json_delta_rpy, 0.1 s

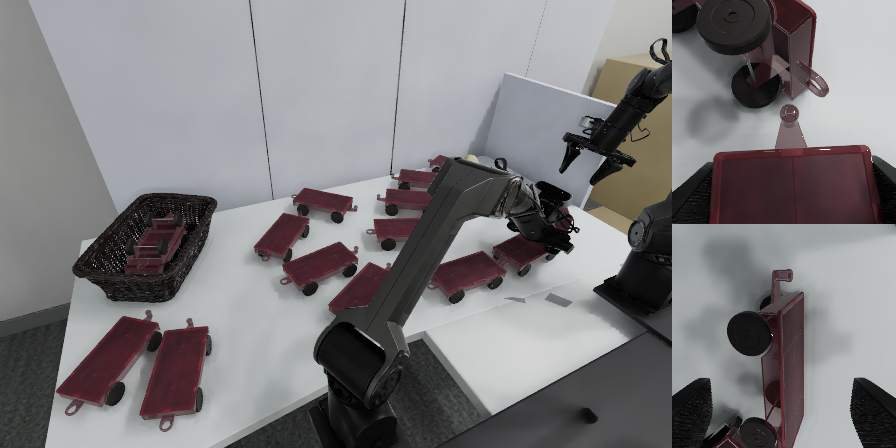R 269 -449 137, 17 21 -96, -65 -71 -27, 73. L 193 -285 37, 8 -70 -71, -99 -11 -1, 75. Camera -229 435 569, 74 -33 -58, -41 -91 0

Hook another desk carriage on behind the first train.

{"right": {"position": {"x": -0.5, "y": 1.0, "z": -0.2}, "rotation": {"roll": 0.2, "pitch": 0.1, "yaw": 0.2}, "grip": 0.72}, "left": {"grip": 0.62}}
